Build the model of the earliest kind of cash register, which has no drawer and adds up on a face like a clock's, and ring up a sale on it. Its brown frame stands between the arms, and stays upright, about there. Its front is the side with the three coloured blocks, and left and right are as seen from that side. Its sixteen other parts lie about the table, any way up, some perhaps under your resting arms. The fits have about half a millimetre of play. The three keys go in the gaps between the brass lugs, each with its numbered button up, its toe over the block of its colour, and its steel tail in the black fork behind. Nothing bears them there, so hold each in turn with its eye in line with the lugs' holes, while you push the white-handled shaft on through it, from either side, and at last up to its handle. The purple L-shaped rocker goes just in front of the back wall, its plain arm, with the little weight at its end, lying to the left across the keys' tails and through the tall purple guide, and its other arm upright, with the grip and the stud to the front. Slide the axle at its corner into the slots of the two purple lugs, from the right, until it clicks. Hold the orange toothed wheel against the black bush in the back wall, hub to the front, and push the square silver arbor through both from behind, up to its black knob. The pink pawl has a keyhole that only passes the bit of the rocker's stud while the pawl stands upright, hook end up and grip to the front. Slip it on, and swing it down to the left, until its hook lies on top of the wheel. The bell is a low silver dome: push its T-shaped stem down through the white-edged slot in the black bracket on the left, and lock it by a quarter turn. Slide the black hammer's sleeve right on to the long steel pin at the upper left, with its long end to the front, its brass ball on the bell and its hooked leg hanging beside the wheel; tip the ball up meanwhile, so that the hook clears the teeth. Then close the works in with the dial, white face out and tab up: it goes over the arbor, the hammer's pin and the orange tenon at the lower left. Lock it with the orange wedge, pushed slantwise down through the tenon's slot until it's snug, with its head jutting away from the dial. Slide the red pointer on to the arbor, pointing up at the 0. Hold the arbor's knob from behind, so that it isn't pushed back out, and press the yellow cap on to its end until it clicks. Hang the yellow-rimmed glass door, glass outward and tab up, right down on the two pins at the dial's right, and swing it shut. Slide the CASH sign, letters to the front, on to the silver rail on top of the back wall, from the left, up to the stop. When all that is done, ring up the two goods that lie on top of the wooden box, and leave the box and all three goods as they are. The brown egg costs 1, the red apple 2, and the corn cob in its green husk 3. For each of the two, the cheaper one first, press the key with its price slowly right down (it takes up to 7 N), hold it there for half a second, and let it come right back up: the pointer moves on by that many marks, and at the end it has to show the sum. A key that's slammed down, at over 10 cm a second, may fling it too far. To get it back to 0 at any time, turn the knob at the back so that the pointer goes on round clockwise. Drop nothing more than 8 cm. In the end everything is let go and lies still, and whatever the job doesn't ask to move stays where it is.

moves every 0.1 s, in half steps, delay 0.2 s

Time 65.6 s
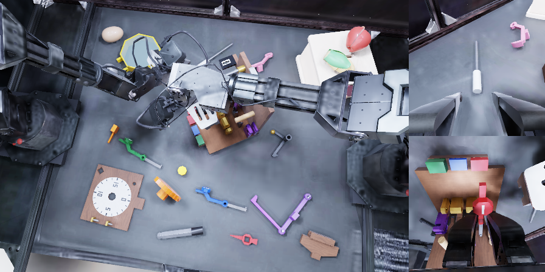C576 R503665310523597511460500592007 L493676346567553552441495581038

L523506520
L520506518
L516502515
L513504514
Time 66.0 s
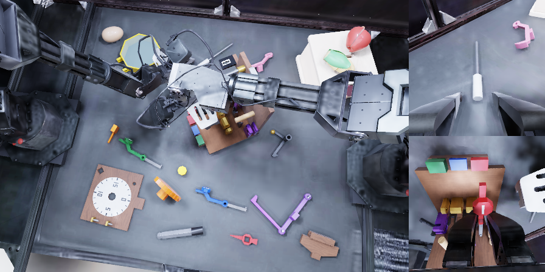C576 R503665310524597511460500592007 L496678348567553552441495581038

L516502515
L518504517
L516500515
L511500512
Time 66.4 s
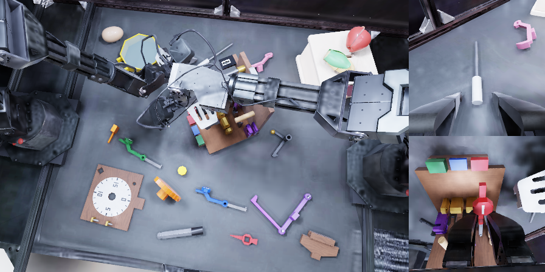C576 R503665310524597511460500592007 L497679349567553552441495581038

L506500507
L506500507
L504500509
L504502507498498500461
L502500508498498500461
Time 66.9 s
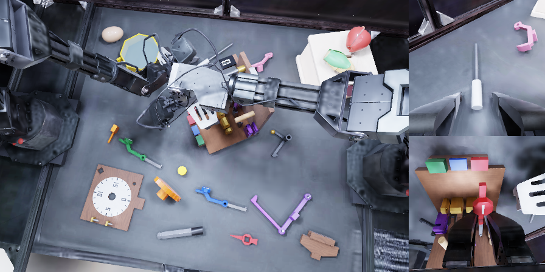C576 R503665310524597511460500592007 L499679350567552552441495581038

L500500502500500500476
L503500495500500500488
L503502495500502502488
L501502496500502502488
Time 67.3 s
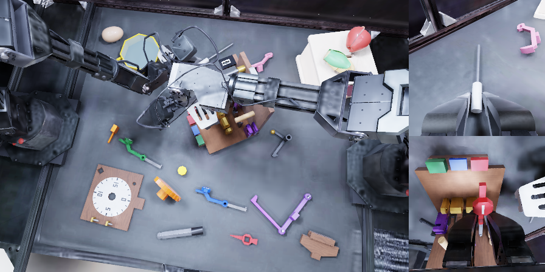C576 R503665310524597511460500592007 L499679351567552553440495580012

hold
hold
hold
hold
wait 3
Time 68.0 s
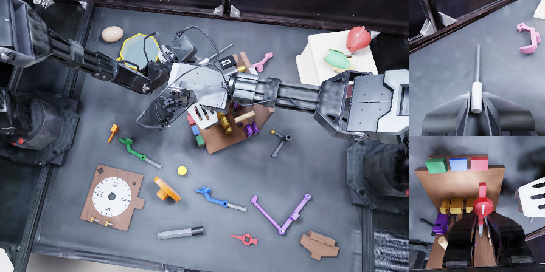C576 R503665310523597511460500592007 L499679351567553553441495580012

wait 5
L500488500
L500476498
L497460507501498496490
L494446518502498491490
L473450537501504487490
L452464551499510488490
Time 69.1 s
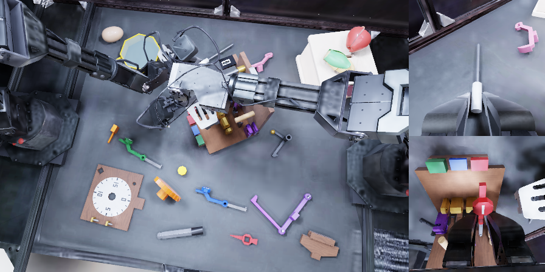C576 R503665310523597511460500592007 L499677351567554552442495581012

L453472557495512497490
L467472548495514503490
L495458534489512515490
L516446525486510521490
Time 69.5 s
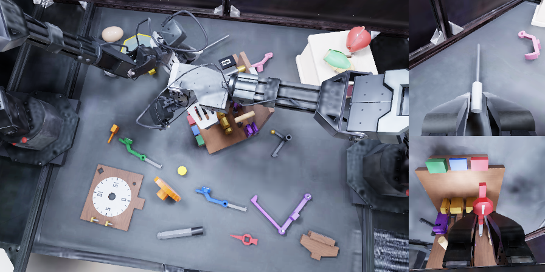C576 R503665310523597511460500592007 L494673357572553545447499585012

L522430524487504523490
L516424525488504519490
L511440522492496510490
L501430522497492513490
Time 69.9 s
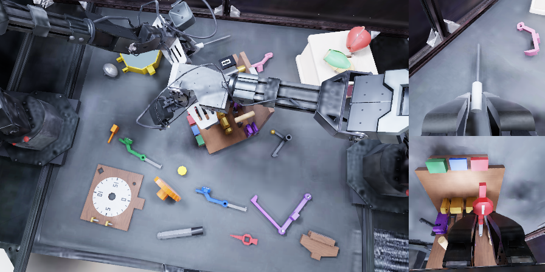C576 R503665310523597511460500592007 L495669359565568534455499589012

L493412524498492521490
L483398526502498526490
L480398519499502523490
L478408511497506515490
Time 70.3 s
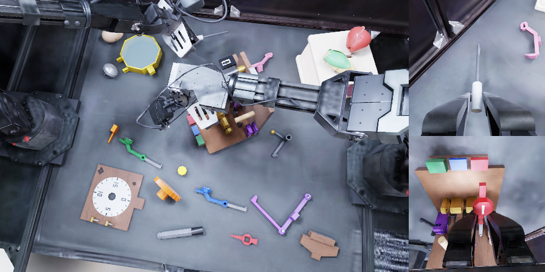C576 R503665310523597511460500592007 L494661361554579530452499588012

L475418506494508511490
L477430507495512503490
L482442504493516497490
L493454504496520489490
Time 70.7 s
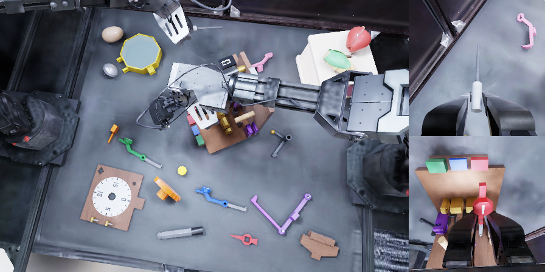C576 R503665310524597511460500592007 L490651360544587524460495591012

L499462504497522484490
L505476503498526480490
L504492501495530478490
L504502499493532479490
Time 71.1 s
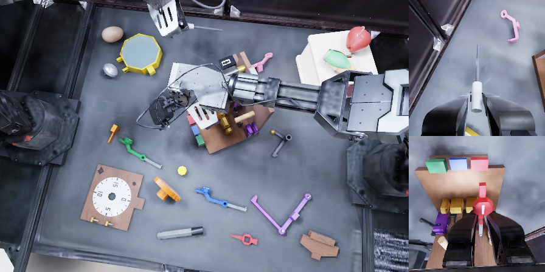C576 R503665310524597511460500592007 L489647358549586513477498597012

L503510497491530479490
L503520495490530482490
L505522495488530482490
L505520495488532484490
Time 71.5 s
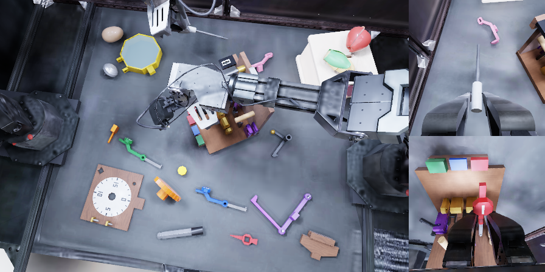C576 R503665310524597511460500592007 L490649356559581498502501600012

L505520493488532484490
L507516496490534482490
L510508498492534481490
L510508500492534481490
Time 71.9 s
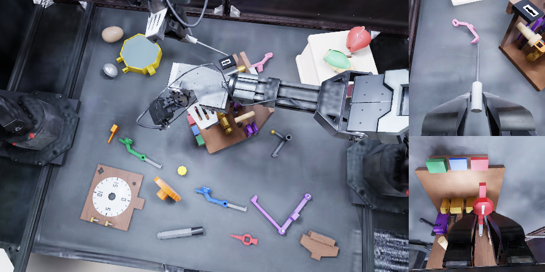C576 R503665310524597511460500592007 L491655353562576479527505596012

L511506502492534481490
L511508502490534482490
L510508500490534482490
L510510500492534481490
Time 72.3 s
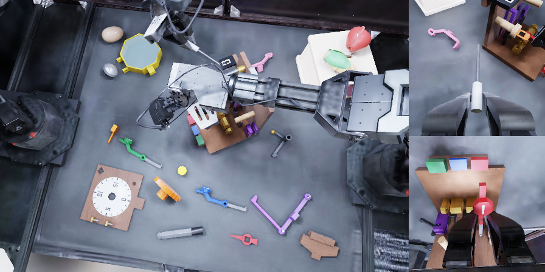C576 R503665310524597511460500592007 L492660350560569460551506586012

L508508500492534481490
L508508500492536481490
L508508500492536481490
L508506500494536481490
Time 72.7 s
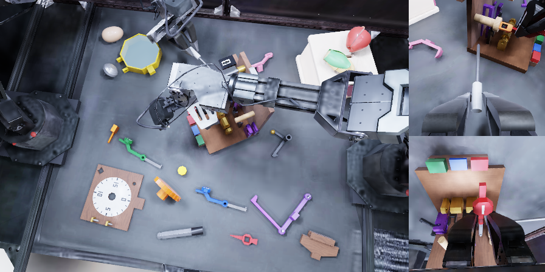C576 R503665310524597511460500592007 L493664348554562443571504571012

L508506498494536483490
L506506499495532485490
L507502496495526487490
L509498494496522489490
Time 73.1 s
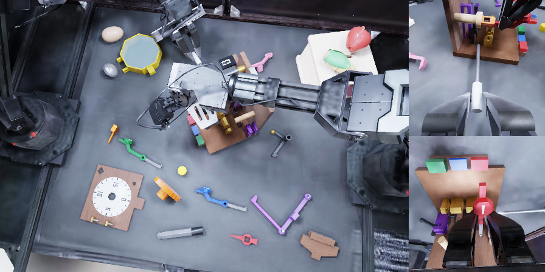C576 R503665310523597511460500592007 L493669346543555429586500552012

L507492496496514493490
L507490494497506495490
L507490494
L507490492498500498490
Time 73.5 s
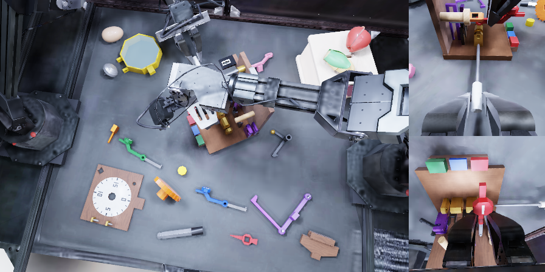C576 R503665310523597511460500592007 L494672345536552422592498540012

L507490492
L505488495
L504486499
L502486500
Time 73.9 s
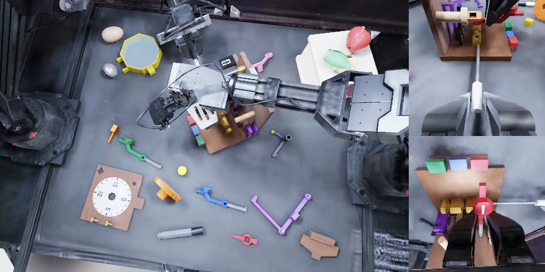C576 R503665310523597511460500592007 L494673343534551421592498539012

L502486502
L502486500
L502486500
L500484502
L501486504
L500488502
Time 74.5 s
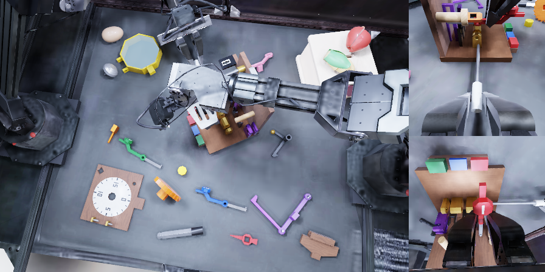C576 R503665310523597511460500592007 L494673343534551421592498539012

L501488506
L500490502
L501494504
L499496504
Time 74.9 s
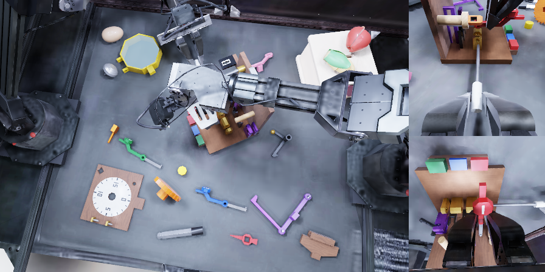C576 R503665310523597511460500592007 L494672342535550421592498539012

hold
hold
hold
hold
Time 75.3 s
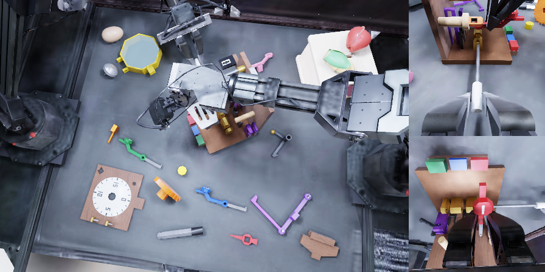C576 R503665310523597511460500592007 L494671343535550421592497539012

hold
R502504500
R502506498500500502494
R503506497
R503504497
R504506499
R505508497
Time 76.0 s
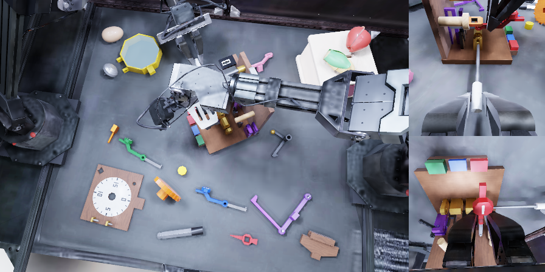C576 R503665310522597511459499591007 L494671343535550421592498540012

R506510499
R504512499
R503512497
R505514497
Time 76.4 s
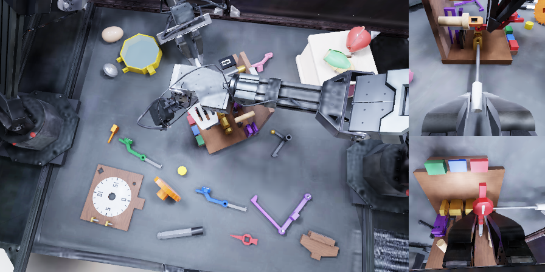C576 R503666310522597511459499591007 L494671343535550421592498540012

R506516499
R506516499
R505518497
R507518496
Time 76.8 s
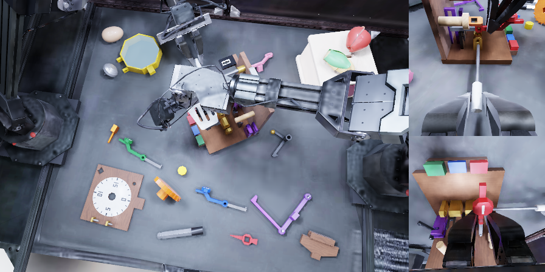C576 R503666310521597511459498591007 L494671343535550421592498539012

R506520499
R508520498
R505518497
R505518497
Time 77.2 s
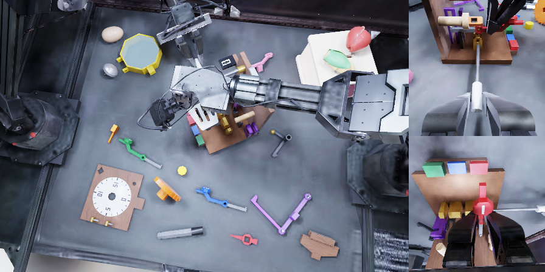C576 R503667310521597511459498591007 L494671343535550421592498539012

R505516497
R506516499
R506516499
R504514499
R504512499
R502510500
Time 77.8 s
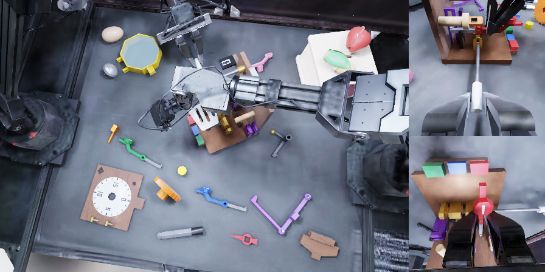C576 R503668310521597511460498592007 L494671343535550421592498539012

R502508500
hold
hold
hold
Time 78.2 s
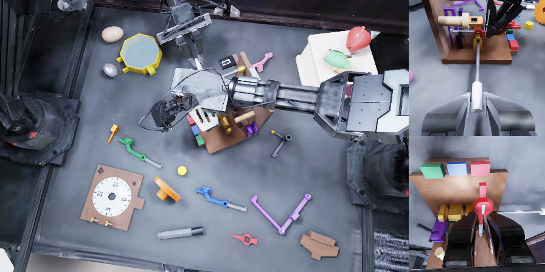C576 R504669310522597511460499592007 L494671343535550421592498539012

hold
R500504500
R500510500
R500508502
R500510500502500502494
R500512500
R498506502
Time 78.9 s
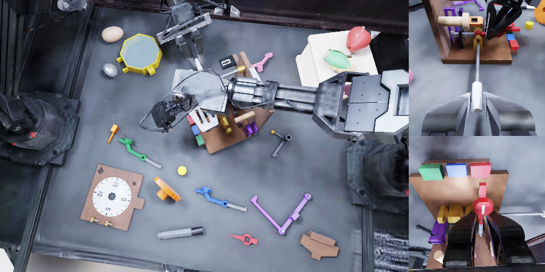C576 R504671310523597511460499592007 L494671343535550421592497539012

hold
hold
hold
hold
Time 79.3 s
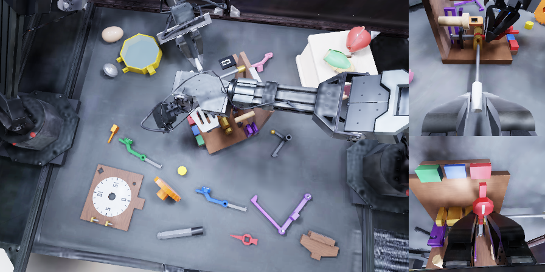C576 R504672310522597511460498592007 L494671343535550421592497539012

hold
L500498500498500498507
L503494503495500497500
L501496504493498497500
hold
L499506496
L502508489
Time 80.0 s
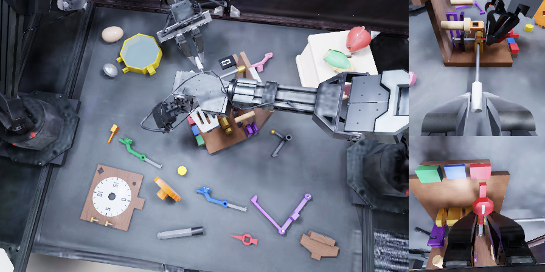C576 R504672310522597511460498592007 L495669343536548421592497540012

L503510487
L502510483
L502510483
L504508479
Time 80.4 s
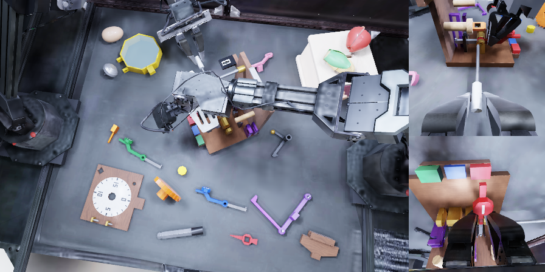C576 R504672310522597511460498592007 L495669344538548421591496541012

L503508477
L503506477
L501504477
L502502479
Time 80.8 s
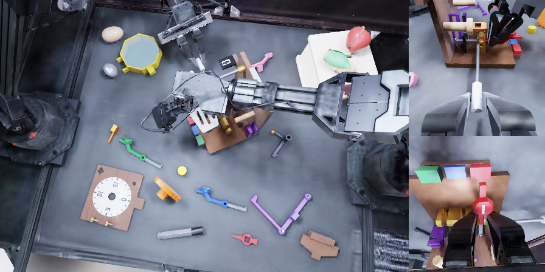C576 R504672310522597512460498592007 L496670342538548421591497541012

L502502483
L501502485
L501502485
L499500486
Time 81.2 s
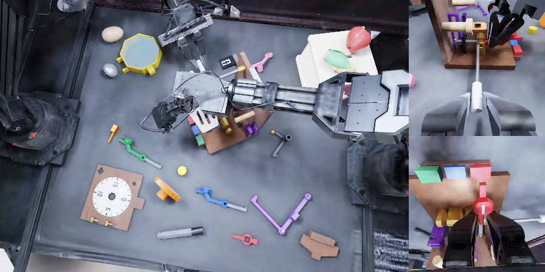C576 R504672310522597512460498592007 L496670341538548421591497542012

L501502485
L501502485
L501502485
L501502487
L503500487
L503500487
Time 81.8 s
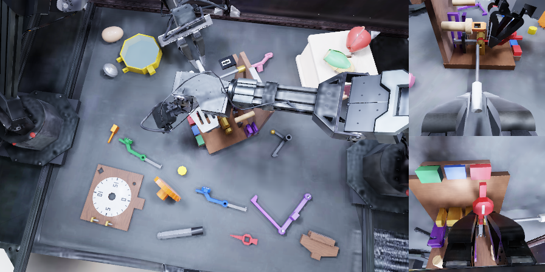C576 R504672310522597512460498592007 L496670341538548421591497542012

L504498489
L502500489
L504500489
L504498489
L504498489
L504500489
L504498489
L504498491
L504498491
L504498491
L504500489
L502502491500504500500
L500502492
L498502492502504502500
L498502492
L500502492
L503504493
L505502495
L505502495
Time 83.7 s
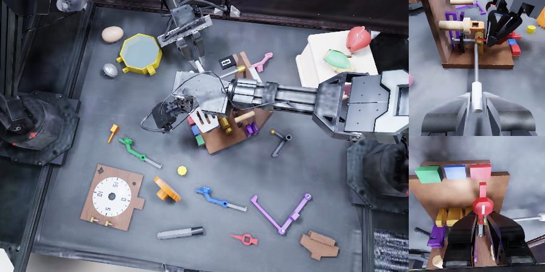C576 R504672310522597512460498592007 L495671341537548421591498541012

L507500494
L507498494
L505496495
L507494496
L505496495
L503496493
L503496493
L501496494
L500500492
L501502494
L500506492
L503508493
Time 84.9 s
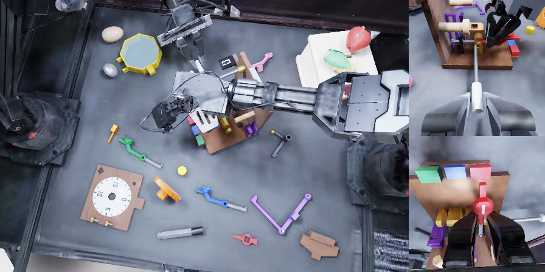C576 R504672310522597512460498592007 L495670341537549421591497541012

L505504493
L507502492
L507502492
L507502492
L507502494
L507504492
L505502493
L507502492
L507502492
L507502494
L507502492
L507502492
L506502490
L507502492
L505504493
L507502492
L507504492
L507502492
L507504492
L507502492
L507502492
L507502492
L507502494
L505502493
L507502494
L507502492
L505502493
L507502492
L504502499
L501500504
L499500506
L497500513
L496502517
L493504524
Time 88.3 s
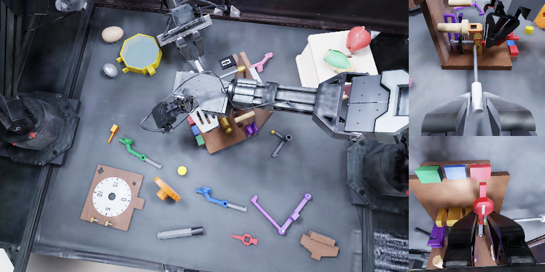C576 R504672310522597512460498592007 L495670340536548420592497540012

L493510524
L493510524
L493514524500494502500
L493514524500494502500
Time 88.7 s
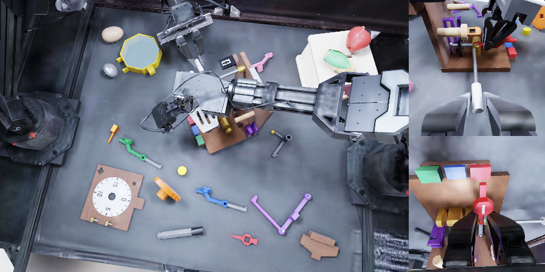C576 R504672310522597512460498592007 L495668340535548420592496538012

L493514524500494502500
L493514524500494502500
L493512524500494502500
L493508522500494502500
L494502522
L495502515
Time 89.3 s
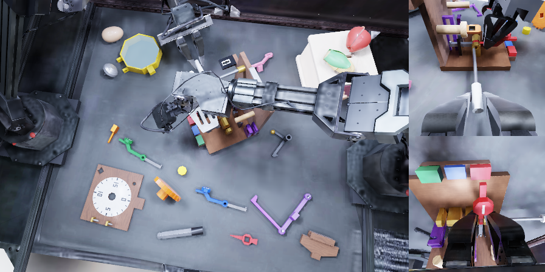C576 R504672310522597512460498592007 L495669341535548419592497538012

L498502509
hold
hold
hold
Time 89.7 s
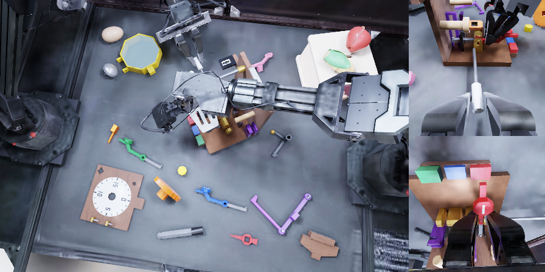C576 R504672310522597512460498592007 L494670343536549420592497540012

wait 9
L501500496
L501500494
L502498489
L501496485
L499496486
L501492487
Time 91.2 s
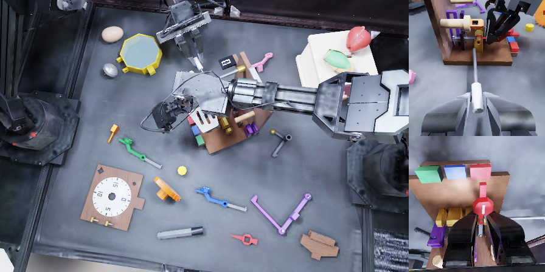C576 R504672310522597512460498592007 L494670343537549421591497541012

L501492487
L502490489
L502490489
L502490489
L502490491
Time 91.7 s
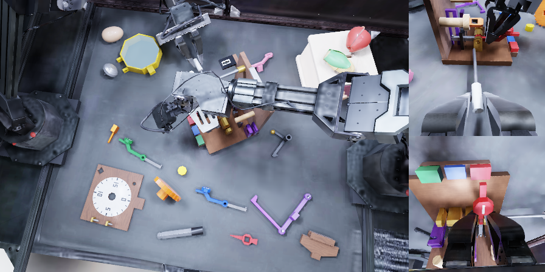C576 R504672310522597512460498592007 L494671342536549421591498541012

L501490496
L500494500
hold
hold
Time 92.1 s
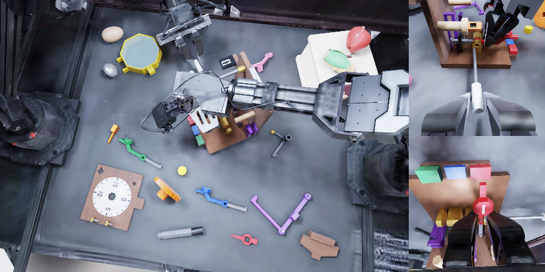C576 R504672310522597512460498592007 L494670341536549420592498540012

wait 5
L502500500
L502500500
L503498497
L505500495
L505500493
L502500491
L504500491
L504500491
L503498493
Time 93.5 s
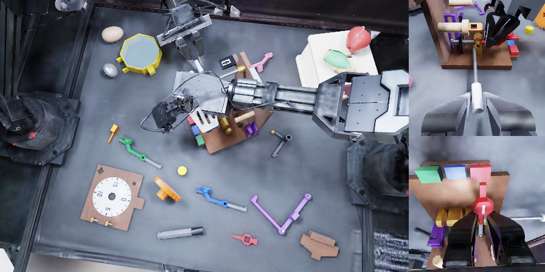C576 R504672310522597512460498592007 L495670341537549421591497540012

L502500489
L504498491
L505500487
L506500489
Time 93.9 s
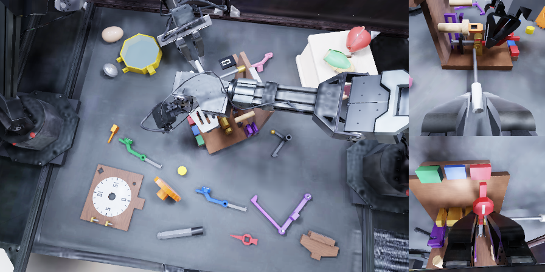C576 R504672310522597512460498592007 L495670340537549421591497541012

L504500489
L503500487
L503502487
L504500489
L504500489
L504500489
L504500489
L506500489
L504500491
L504502489
L504500491
L504500491
L504500491
L502502491
L502500491
R500502500503500493494 L502500491
R502504500507500484494 L502500491
R502508502509500477494 L502500491
R502512500509500477494 L504500491
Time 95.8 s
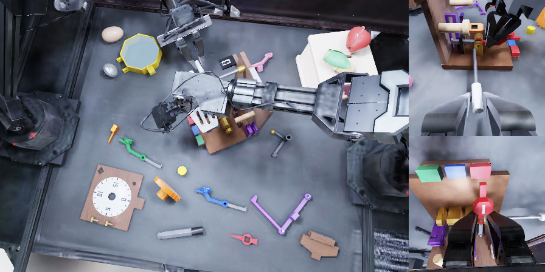C576 R504672310524596512460498592007 L495670340537549421591497541012

R502510500511500477494 L504500491
R502512500511500475494 L502500491
R502510502507500484494 L502500491
R500508500502500491494 L502500491
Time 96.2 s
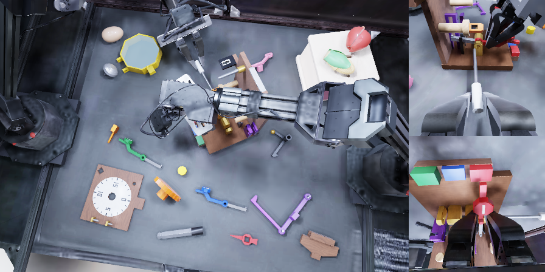C576 R504672310536591518460498591007 L495670340537549421591497541012

R500506500 L502500491
R500506500 L502500491
R500508500 L502500491
R500506500 L502500491
